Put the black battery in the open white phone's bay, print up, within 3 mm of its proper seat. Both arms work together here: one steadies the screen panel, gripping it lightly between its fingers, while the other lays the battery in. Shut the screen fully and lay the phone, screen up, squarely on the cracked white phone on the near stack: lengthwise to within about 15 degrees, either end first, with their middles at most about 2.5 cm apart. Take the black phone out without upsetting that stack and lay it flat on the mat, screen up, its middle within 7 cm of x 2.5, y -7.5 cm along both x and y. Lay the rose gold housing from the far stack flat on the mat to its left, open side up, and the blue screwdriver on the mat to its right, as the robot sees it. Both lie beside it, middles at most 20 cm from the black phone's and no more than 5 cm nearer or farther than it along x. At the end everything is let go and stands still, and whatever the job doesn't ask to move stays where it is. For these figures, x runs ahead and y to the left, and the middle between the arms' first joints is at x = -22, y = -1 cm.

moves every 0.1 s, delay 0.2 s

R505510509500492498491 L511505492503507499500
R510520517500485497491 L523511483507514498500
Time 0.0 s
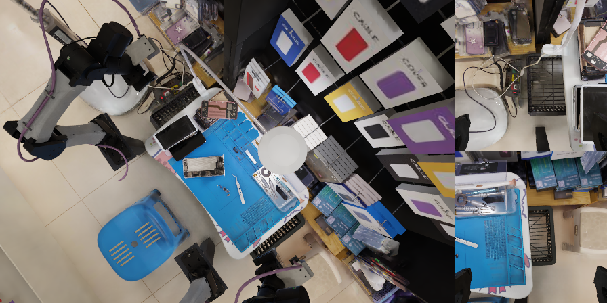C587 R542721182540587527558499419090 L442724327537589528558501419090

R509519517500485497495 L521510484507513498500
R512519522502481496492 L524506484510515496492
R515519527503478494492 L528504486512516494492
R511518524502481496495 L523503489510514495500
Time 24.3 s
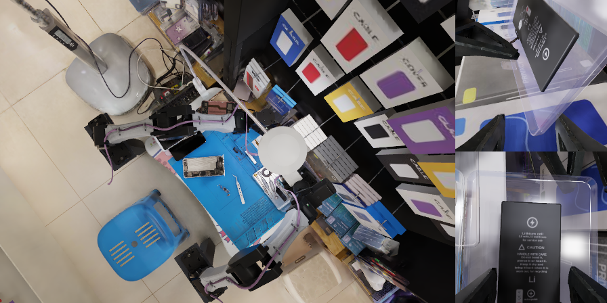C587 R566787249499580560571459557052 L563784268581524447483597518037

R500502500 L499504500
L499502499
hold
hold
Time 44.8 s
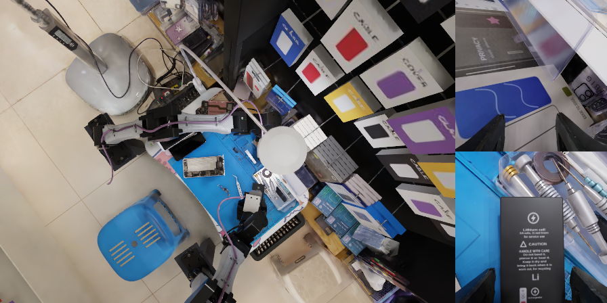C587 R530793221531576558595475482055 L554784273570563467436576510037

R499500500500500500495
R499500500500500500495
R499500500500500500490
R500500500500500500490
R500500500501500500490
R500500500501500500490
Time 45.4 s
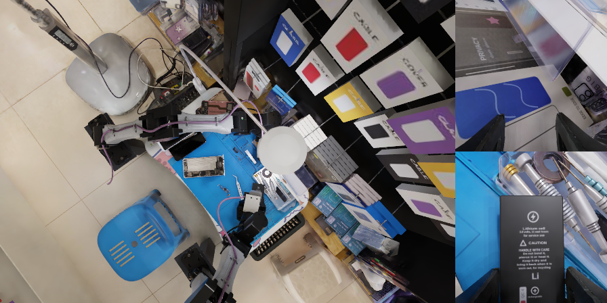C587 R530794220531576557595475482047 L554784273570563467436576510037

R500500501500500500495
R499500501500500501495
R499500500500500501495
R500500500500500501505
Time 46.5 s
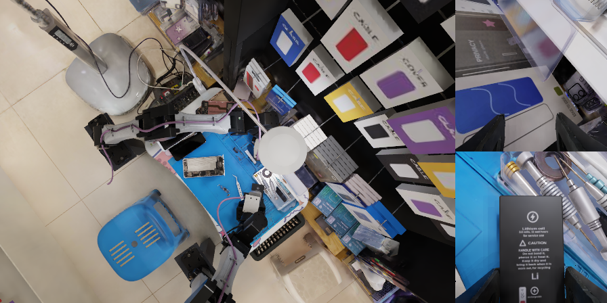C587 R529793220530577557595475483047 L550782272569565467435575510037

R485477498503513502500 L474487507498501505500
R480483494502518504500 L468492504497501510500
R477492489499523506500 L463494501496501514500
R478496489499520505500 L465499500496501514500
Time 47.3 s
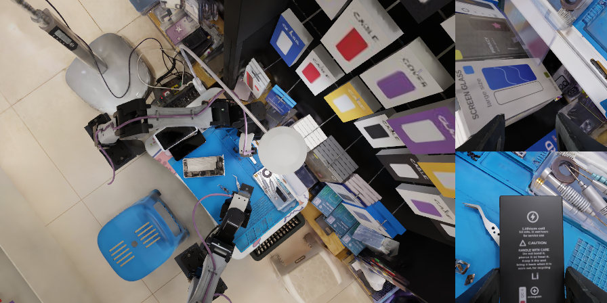C587 R515785220536578551591482463047 L534767276563570468427569507037

R482492501503528502500 L457496499494500518500
R486491504504525501500 L461499499494500517500
R483493504504526502500 L458497498493500518500
R481495500503529502500 L455494497493500518500
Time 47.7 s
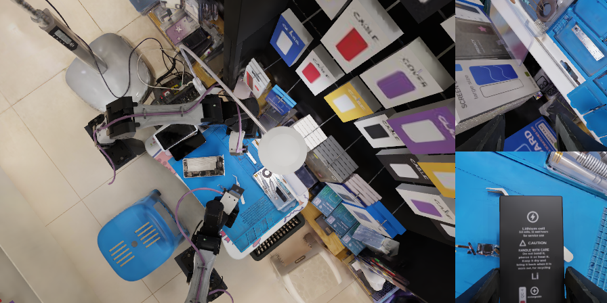C587 R504786220540581543585486449047 L524762277555576467420560504037

R485495500502524501500 L463495497493500516500
R481494501503526501500 L464492492493499517500
R479494499503529501500 L465491486492499519500
R471495500502531501500 L467490477491499522500
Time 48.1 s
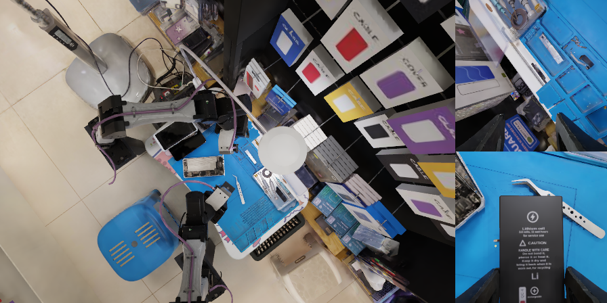C587 R495787223543583536574490434047 L513759277545582465412548502037

R468495500502532502500 L469489468491498524500
R471496498502534501500 L472492460490498526500
R473496497501534501500 L473501455490498529500
R480498504501533501500 L473510456490498532500
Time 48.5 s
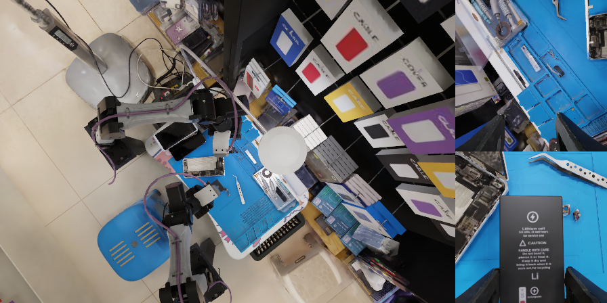C587 R483787226545585527557495418047 L506753273534586462407536497037

R487499511500533501500 L472515458490497535500
R497502520499530501500 L476515471492497528500
R504504524498527502500 L479514482494497521500
R508503520498522501500 L483514492495498516500
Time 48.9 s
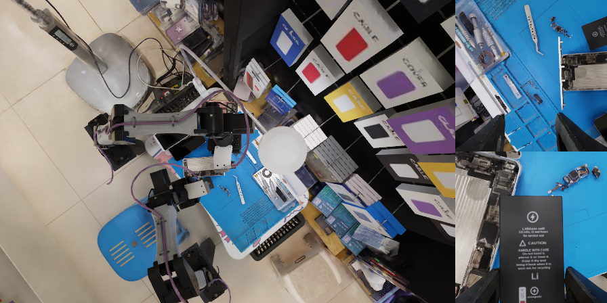C587 R473788233546587515531500405047 L503749260518589457402518495037

R512502516497517500500 L489512495496499512500
R510501511496512499500 L493512496496500509500
R508501509495508498500 L495512496496500508500
R508501506495506498500 L496512497497500507500
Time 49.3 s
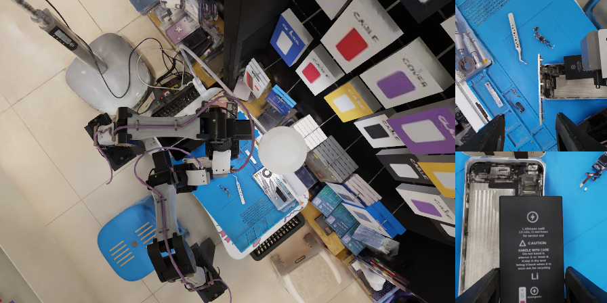C587 R473790243545589508511503401047 L499750257510589456401508494037

R508501503495504497500 L498508498498500505500
R509500501495503497500 L499502499
R508500501495502497500
R508500501496502497500 L500498501
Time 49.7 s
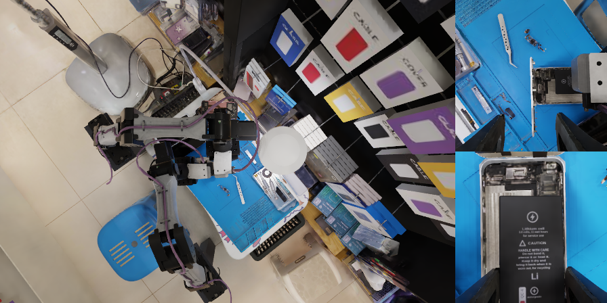C587 R473791248544590505506503400047 L498753256504588453400501494037

R508500501496501497500 L501499501
R508500501496501496500 L501499501
R508499499495501496500
R508498497495501496500
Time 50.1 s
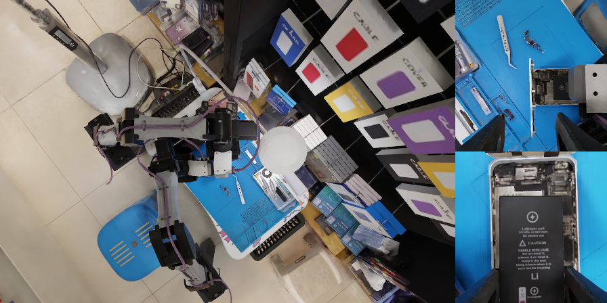C587 R474792251544590505505503400047 L498753256503588453400500493037

R508498494495500496500
R509498492496500497500
R509498492496500497500
R508498492496501497500
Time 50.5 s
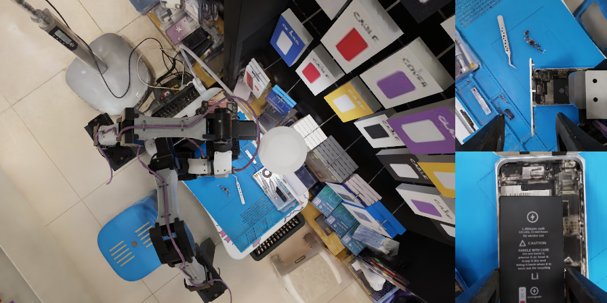C587 R473792252544590505505503400047 L498753256503588453400500493037

R507498493496500497500
R505498494497500497500
R504498497498500497500
R503499500
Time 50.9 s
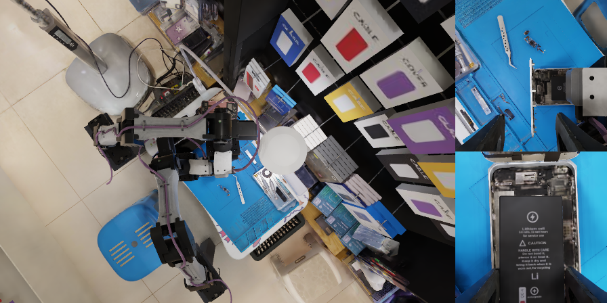C587 R475792251544590502504500400047 L498753256503588453400500493037

R502499501
R501499503
R500500502
R500500502
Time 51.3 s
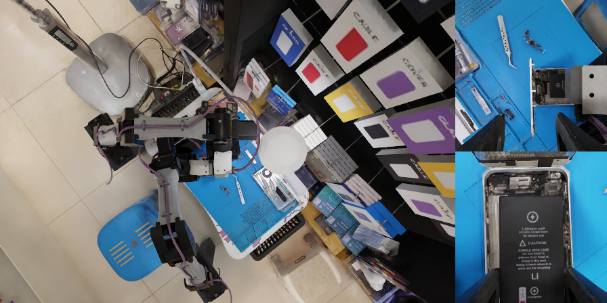C587 R475792250546589500504498400047 L498753256503588453400500493037

hold
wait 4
L499508501500499502495
L499514501500498504495
L499516501500498504500
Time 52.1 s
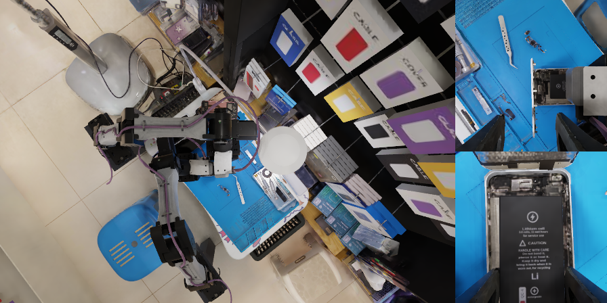C587 R476792250547588500504498400047 L498753256504588453400501493037

L499517501500498504495
L499518500500498504495
L499518500500498504495
L499515500500499503500
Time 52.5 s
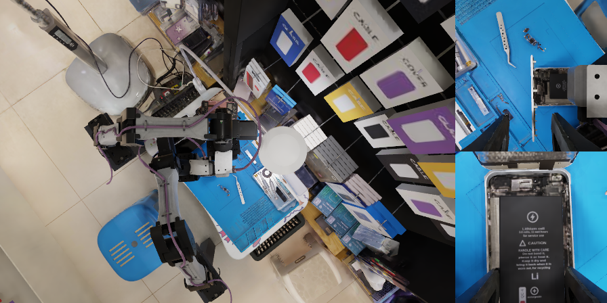C587 R476792250547588500504498400047 L498756256503588453400499493030

L500514499500499502495
L499514499500499502495
L499514499500499502495
L499512498
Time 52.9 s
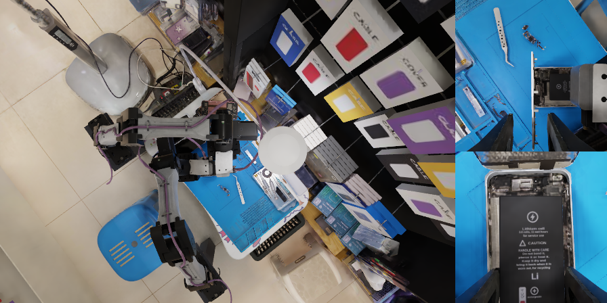C587 R476792250547588501504498400047 L498759256502588453400498492024

L499508498500499501495
L499506499500499501495
L499503499500499501495
L498501498500500501495
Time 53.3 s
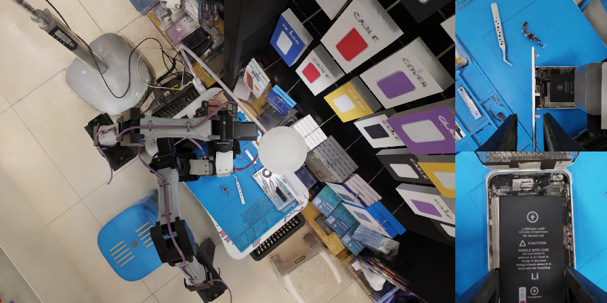C587 R476792250547588501504498400047 L498763256501588453400497491018

L497501498500500501495
L497501499
L497501499
L498500499
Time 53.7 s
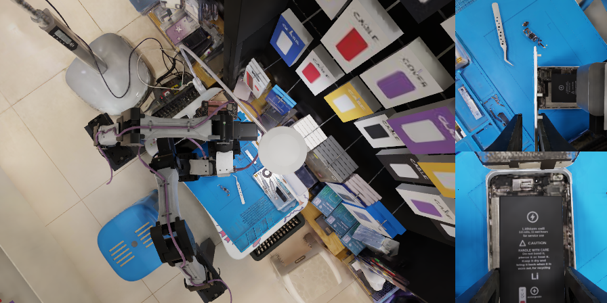C587 R476792250547588501504498400047 L498763256501588453400497491011

hold
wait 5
L500498499500500500495
L500498500500500500495
L500498500500500500495
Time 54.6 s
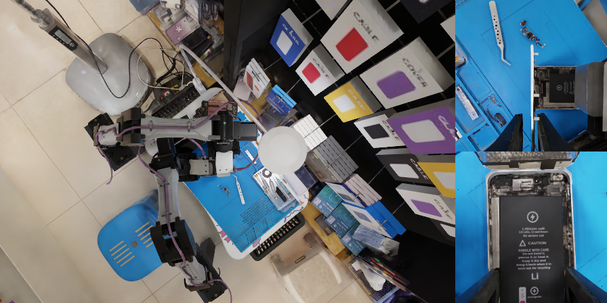C587 R476792250547588501504498400047 L498764256501588453400496491009

hold
hold
hold
L500498500500500500509
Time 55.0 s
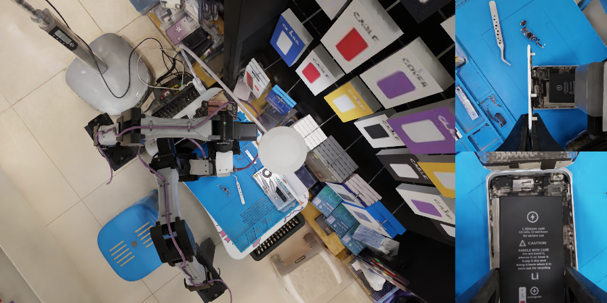C587 R476792250547588501504499400047 L498764256501588453401496491002

hold
hold
hold
hold
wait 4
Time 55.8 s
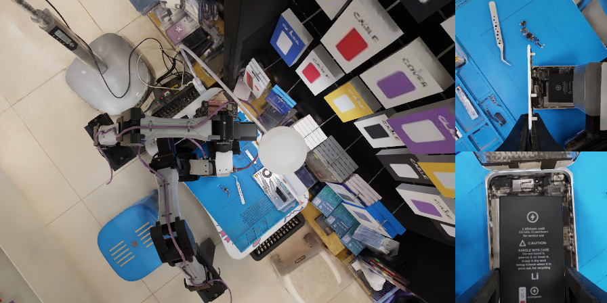C587 R476792250547588501504499400047 L498763256500588453401496491002

R502501502500499500500 L501501500
R504503504500498500500
R506504506500497500500 L501502500
R507505506500497500500 L501502500
R507506505500497500500 L501502500
R506508504500497500500 L500502500
R504507502 L500502500
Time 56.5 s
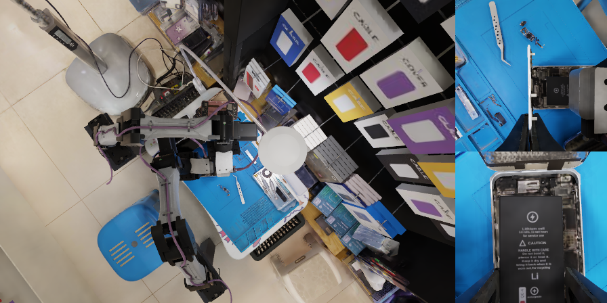C587 R476793252546589502505499400047 L498763256500588453401496491002

R504507500
R504506497498498499500 L501502500
R504505496497499499500
R504504496497499499500
